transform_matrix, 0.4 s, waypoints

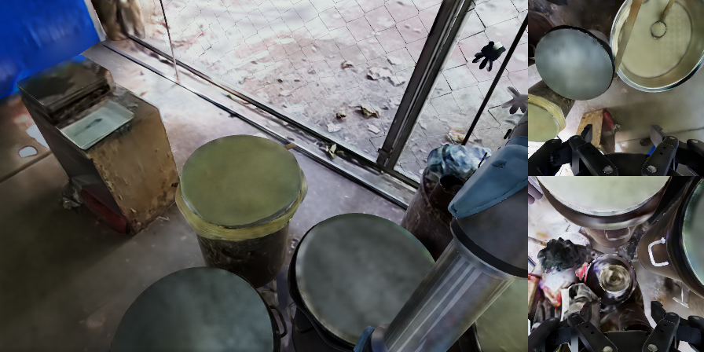R 275 -804 133, -1 -2 -100, 49 87 -2, 88. L 386 294 426, 49 0 -87, 1 100 1, 87. Camera 160 58 895, 54 -38 -75, -58 -82 0
right matrix: -0.871 0.492 -0.006 0.275 0.492 0.870 -0.023 -0.804 -0.006 -0.023 -1.000 0.133; gripper: 0.088
left matrix: -0.870 0.007 0.493 0.386 0.010 1.000 0.004 0.294 -0.493 0.009 -0.870 0.426; gripper: 0.087

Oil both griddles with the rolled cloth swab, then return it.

right matrix: -0.828 0.560 -0.002 0.237 0.560 0.828 0.003 -0.796 0.004 0.001 -1.000 0.127
left gripper: 0.088
